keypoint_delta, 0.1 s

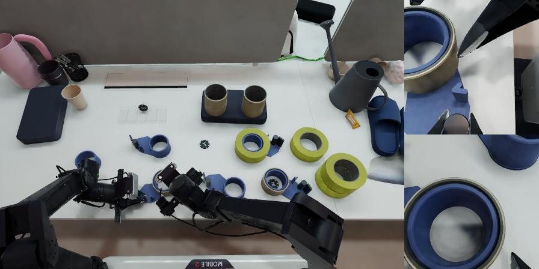R -115 800 279, -52 70 49, 69 0 73, 87. L -217 807 246, 77 64 8, 11 -1 -99, 19. Camera 849, -2 86 51, 100 2 0

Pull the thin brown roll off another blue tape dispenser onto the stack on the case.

R482508515493497495496497505 L500500500498500512501500487
